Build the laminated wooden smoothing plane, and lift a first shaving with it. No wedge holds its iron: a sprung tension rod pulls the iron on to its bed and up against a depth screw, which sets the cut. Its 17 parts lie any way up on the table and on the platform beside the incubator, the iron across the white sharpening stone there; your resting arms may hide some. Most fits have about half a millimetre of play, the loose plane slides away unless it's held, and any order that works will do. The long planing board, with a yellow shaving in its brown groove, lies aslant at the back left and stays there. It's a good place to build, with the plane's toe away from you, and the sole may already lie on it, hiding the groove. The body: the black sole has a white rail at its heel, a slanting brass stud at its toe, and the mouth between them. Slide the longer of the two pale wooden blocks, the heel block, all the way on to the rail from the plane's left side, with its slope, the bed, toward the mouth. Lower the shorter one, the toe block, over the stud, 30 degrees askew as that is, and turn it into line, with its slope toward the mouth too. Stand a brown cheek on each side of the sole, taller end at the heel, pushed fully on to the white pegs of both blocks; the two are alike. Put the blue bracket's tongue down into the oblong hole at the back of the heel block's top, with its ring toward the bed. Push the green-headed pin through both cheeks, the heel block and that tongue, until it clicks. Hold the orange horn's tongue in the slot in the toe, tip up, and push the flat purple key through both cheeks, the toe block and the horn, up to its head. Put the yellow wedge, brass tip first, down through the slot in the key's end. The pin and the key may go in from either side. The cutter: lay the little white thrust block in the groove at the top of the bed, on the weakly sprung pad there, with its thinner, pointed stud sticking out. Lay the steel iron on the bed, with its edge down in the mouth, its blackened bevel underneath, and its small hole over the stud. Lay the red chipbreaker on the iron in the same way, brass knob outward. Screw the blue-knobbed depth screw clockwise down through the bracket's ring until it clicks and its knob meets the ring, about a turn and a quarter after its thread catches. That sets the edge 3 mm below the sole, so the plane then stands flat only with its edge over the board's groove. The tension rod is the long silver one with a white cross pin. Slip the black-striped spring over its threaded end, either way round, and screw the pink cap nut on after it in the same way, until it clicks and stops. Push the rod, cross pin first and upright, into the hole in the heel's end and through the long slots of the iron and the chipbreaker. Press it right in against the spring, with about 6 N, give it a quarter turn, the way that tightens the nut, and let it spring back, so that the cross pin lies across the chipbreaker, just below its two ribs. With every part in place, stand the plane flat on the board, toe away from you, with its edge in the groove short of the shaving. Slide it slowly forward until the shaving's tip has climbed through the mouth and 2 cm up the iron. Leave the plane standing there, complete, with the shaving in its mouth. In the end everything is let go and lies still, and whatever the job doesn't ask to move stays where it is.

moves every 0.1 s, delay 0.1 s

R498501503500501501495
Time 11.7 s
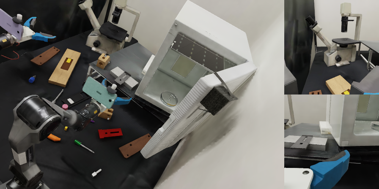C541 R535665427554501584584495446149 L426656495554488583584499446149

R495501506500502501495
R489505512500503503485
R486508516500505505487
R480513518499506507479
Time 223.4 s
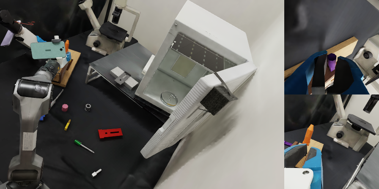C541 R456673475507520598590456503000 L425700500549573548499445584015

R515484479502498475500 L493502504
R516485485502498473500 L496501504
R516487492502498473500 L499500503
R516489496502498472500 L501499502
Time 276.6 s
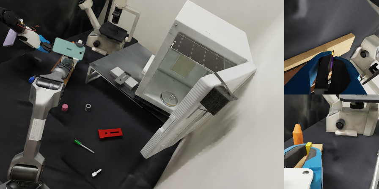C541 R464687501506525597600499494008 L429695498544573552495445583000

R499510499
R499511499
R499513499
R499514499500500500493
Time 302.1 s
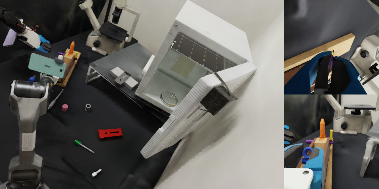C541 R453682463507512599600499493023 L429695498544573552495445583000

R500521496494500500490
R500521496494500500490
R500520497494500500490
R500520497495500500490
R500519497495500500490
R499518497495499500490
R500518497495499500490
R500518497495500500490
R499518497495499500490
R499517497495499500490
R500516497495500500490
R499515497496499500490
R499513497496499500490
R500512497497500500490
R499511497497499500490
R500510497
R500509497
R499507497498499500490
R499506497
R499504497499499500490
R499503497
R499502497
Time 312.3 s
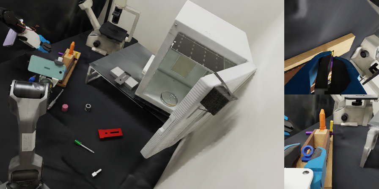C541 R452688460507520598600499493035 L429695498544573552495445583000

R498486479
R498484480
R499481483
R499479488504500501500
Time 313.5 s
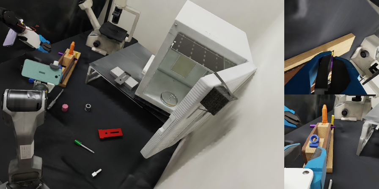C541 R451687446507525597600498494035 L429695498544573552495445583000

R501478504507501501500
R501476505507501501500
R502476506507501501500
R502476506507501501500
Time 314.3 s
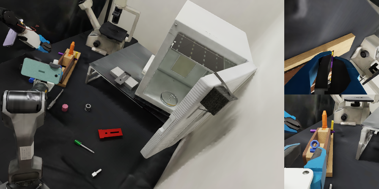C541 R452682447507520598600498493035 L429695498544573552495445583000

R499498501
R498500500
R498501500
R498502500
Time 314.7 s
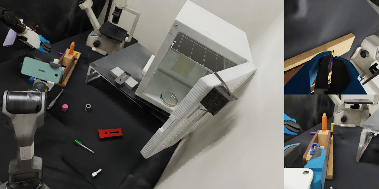C541 R451681447507519598600499493035 L429695498544573552495445583000

R499502500
R499502500
R499502500
hold
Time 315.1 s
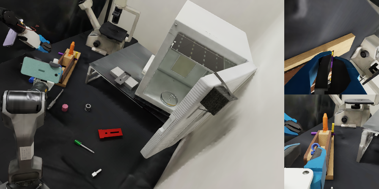C541 R451681447507519598600499493035 L429695498544573552495445583000

hold
hold
R506494501501501501500 L502498497499499498514
R511488503502502501500 L504495494497497496507
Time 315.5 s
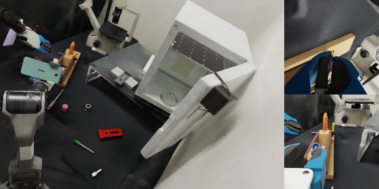C541 R451681447506520598600499494035 L429695498544573552495445583003

R519476504504504503500 L508492488494495493509
R525467506505506503500 L511489482492492491505
R526466505506506504500 L512490479491492490505
R528466504505506503500 L512491478490492490512
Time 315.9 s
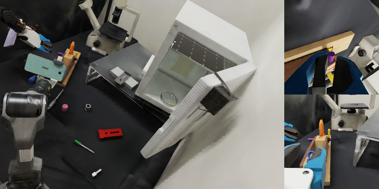C541 R456672449510515598599503489035 L431691494546572551485450585012

R530467502505506503500 L511491478489492490511
R531465501505506503500 L511491477489492490506
R523475500504505502500 L508494482491494492500
R523475499504504502500 L508494482491494492512
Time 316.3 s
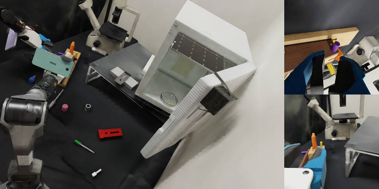C541 R465661450515509598598507484035 L434687489549572549473459587023

R525473498504504502500 L508494481490493492511
R529467497505505503500 L510492477489492491506
R521473498504504502500 L508494481491494493500
R520472496504504502500 L507495481491494493508
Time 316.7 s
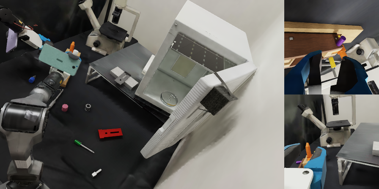C541 R472652450519505598597511480035 L437684484551572547463469588033

R523471494504504502500 L507494480490494492508
R528467493505505502500 L508493477489492491500
R522474494504504501500 L507495481491494493500
R521474493504504501500 L507495481491494493500
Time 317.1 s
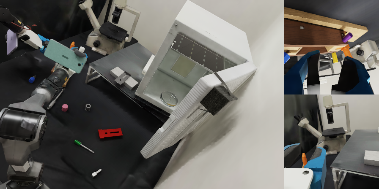C541 R479642448523501597596514477035 L439681479553572545454480587041

R522472491505504501500 L506495480490494492500
R526467489505505501500 L507494476488493491500
R520473492504504501500 L506495481490495494500
R519473490504504501500 L506495480490495494500
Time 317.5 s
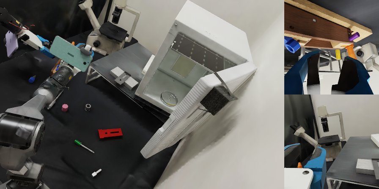C541 R485633446527496596595516474035 L440679474556572542447492584041

R521472488505504501500 L506494479490494493500
R525468485505505501500 L507491477489492491500
R520474488504504501500 L505494481491494493500
R518473487505504500500 L504496480490495494500
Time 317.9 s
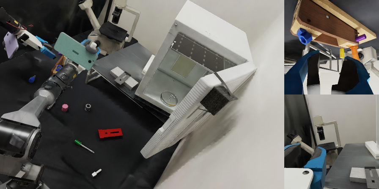C541 R491624442531491595594518471035 L442676469558571540440504580041

R519472485505504500500 L504496478489494494500
R522468482505505500500 L505495475487493493500
R517475486504504500500 L504497480490495495500
R516474484504504500500 L506499481489495494500
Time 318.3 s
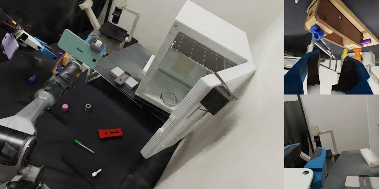C541 R496614438534486593593520469035 L443674463560571537435516575041

R518473481504504500500 L508500479488494493500
R519472480505504500500 L509500478487493493500
R517473481505504500500 L516502476484492492500
R513477484504503500500 L522504475481490491500
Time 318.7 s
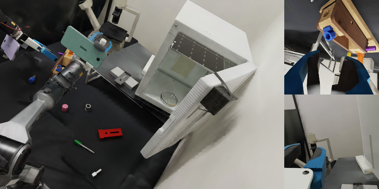C541 R502606432538481591592521466035 L446673458562571533432529567041

R508486490 L527507474479489490500
R505494495 L530510474478488490500
R503499498 L530512476478488491500
R502500499 L530513477478488491500
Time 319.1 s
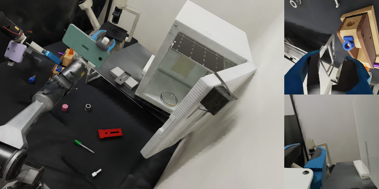C541 R503602430539480590591521465035 L454675449566571525428549549041

R503499499 L529513476478488492500
R503499499 L529513475478488492500
R502499499 L528514473477488493500
L527514472477488494500
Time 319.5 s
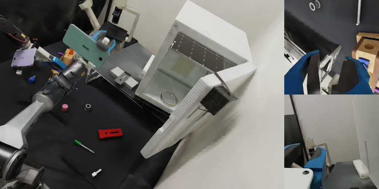C541 R503602430539480590591521465035 L463678440569570518428564526041

L526515471477488495500
L525514470477487495500
L524514470478487495500
L524514469478487496500
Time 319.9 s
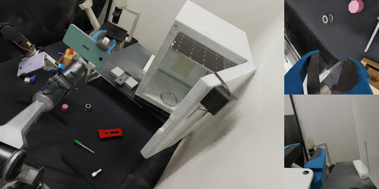C541 R503602430539480590591521465035 L471682430570570510429571499041

L522516468477488497500
L521517467477488497500
L520515466477488498500
L519515465477488498500
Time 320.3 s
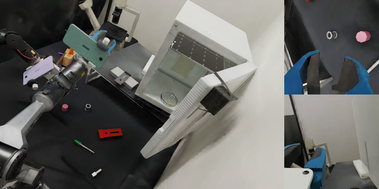C541 R504602430539480590591522465035 L478686419572570503434569472041

L518516464477488499500
L517516464477488500500
L516517462477487501500
L515518462477487501500
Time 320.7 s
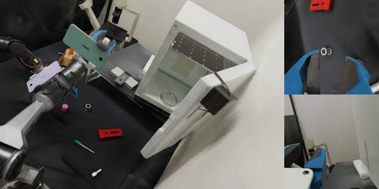C541 R504602430539480590591522465035 L483691406572569495439559447041

L514516461477487501500
L513516461477488502500
L511517460477488503500
L510518459477488504500
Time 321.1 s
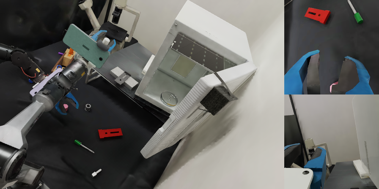C541 R504602430539480590591522465035 L487695393572569488447543427041

L509516460478488504500
L508514464480488503500
L506511472485491503500
L505510478488492503500
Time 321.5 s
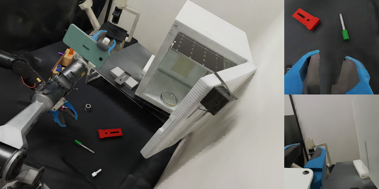C541 R504602430539480590591522465035 L489699381571568482456524414041

L503511481489494503500
L503509484491494502500
L503507486492495502500
L502507488494496502500
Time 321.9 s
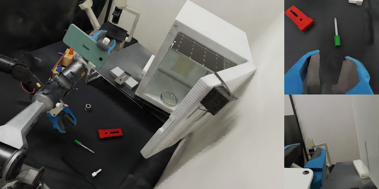C541 R504602430539480590591522465035 L490700375571568480461514409041

L501508492495497502500
L502507493496497501500
L502506493496497501500
L501507491495497502500
